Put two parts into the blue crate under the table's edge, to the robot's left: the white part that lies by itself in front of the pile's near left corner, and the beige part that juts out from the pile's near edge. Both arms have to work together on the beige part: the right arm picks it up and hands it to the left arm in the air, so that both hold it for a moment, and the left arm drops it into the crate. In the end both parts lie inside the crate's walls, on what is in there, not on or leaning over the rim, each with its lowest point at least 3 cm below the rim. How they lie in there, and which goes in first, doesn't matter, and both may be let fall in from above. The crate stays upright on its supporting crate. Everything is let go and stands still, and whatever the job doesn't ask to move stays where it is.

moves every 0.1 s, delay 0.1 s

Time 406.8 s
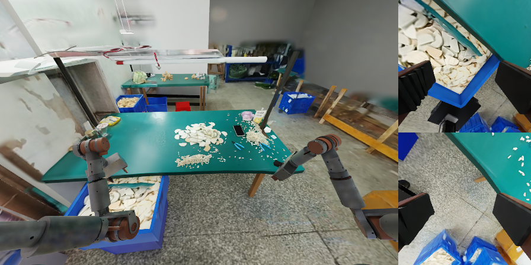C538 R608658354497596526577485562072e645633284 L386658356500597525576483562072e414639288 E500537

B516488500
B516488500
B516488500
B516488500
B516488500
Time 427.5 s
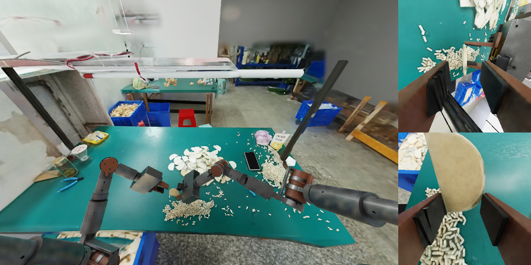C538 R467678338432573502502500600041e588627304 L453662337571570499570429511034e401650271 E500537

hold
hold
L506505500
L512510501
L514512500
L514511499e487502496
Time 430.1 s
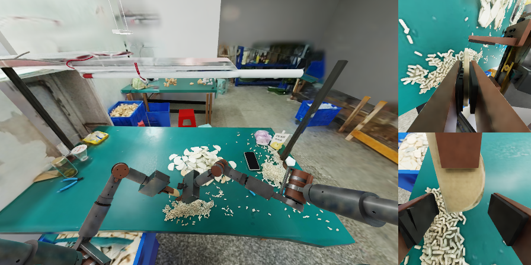C538 R467678338432573502502500600060e588627304 L461671338571571500570430511005e394651269 E500537

R505496500
R511493500
R519489501 L492501493500501499495
R524486501 L484503485e478503488
R526486501 L473506476499501499495e471504477
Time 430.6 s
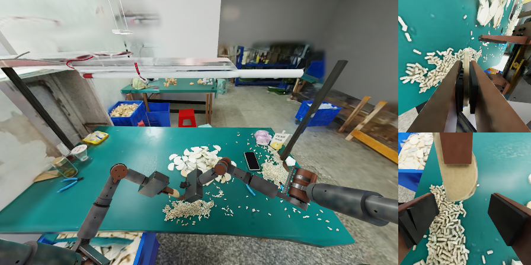C538 R473674338432574501502500600060e593627306 L460671336572569499569428510005e392651266 E500537

R526486501 L465508468499502499495
R523488501 L459510463499502498495
R519489501 L455511459499502497495
R513492501 L453511458499502498495
R508495501 L454510458499502498495e478495456
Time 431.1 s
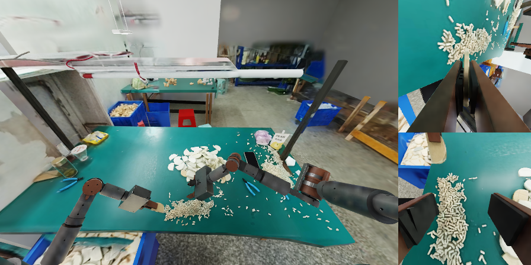C538 R484668337433574501502500600060e604626307 L440675318575566496566425508005e377652249 E500537

R504498500e503503497 L454510458499502498495e489494457
Re500503497 L455510459499502498495
L456510459499502498495e479488460
L455510458499502498495
L456512456499502498495
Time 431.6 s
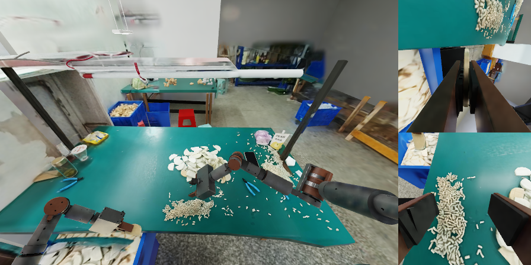C538 R486667338432574502502500600060e606626307 L416680296577563492563423505005e368648227 E500537

L459515455
L464518452501499503495e502483455
L467521450503498506495e514481450
L472523449504498507495
L474524448504498508495
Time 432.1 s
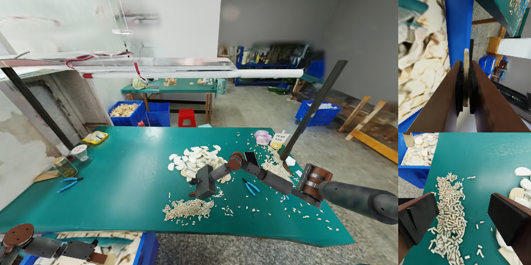C538 R486667338432574502502500600060e606626307 L395690272574567493567426501005e365639205 E500537

L478520455503498507495
L482517462502498505495e521483472
L488511474502498503540e518490483
L492507483501498502540
L496503492500500501524
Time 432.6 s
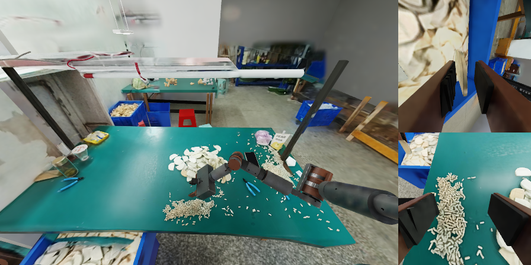C538 R486667338432574502502500600060e606626307 L386699254568574500574432499032e373630188 E500537

L499501497
hold
hold
hold
L493494500500500500521
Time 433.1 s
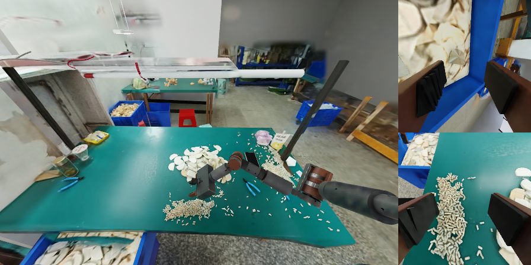C538 R486667338432574502502500600060e606626307 L385699252567574500574433499045e373629187 E500537

L486488500500500500521
L478484500500500501506
L474481500
L480485500e491499503
L486490500e498502504
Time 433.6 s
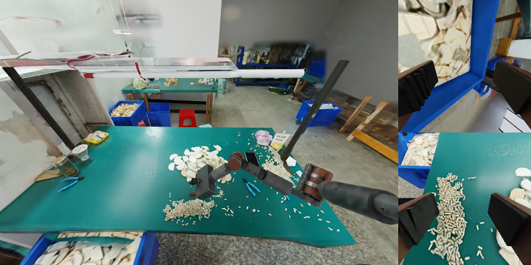C538 R486667338433574502502500600060e606626307 L376692252567574500574433499066e367627187 E500537

L494495501
L498499501
hold
hold
hold
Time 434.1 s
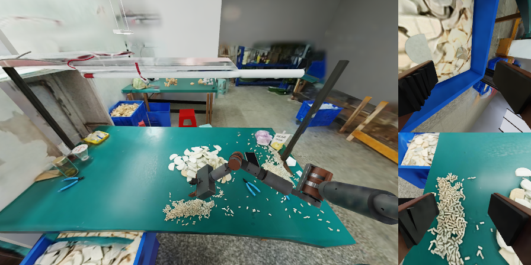C538 R486667338433574502502500600060e606626307 L374691252567574500574433499066e366627188 E500537

hold
hold
hold
hold
hold
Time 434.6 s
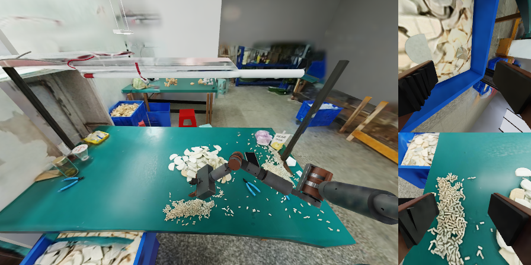C538 R486667338433574502502500600060e606626307 L374691252567574500574433499066e366627188 E500537

hold
hold
hold
hold
hold
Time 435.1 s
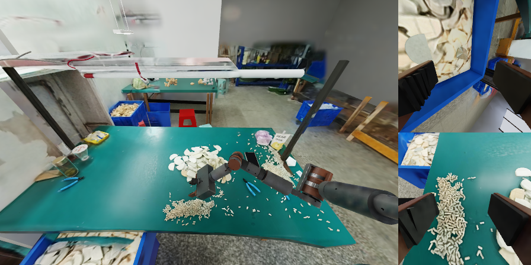C538 R486667338433574502502500600060e606626307 L374691252567574500574433499066e366627188 E500537

done
